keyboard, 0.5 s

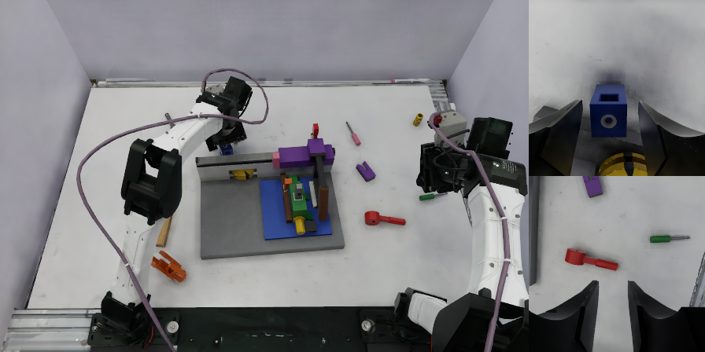R 357 746 445, -13 77 63, 98 1 20, 28. L -117 901 656, -20 86 47, 92 0 39, 55. Camera 954, 0 86 52, 100 0 0

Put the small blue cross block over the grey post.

R> x1 L> f1 x1
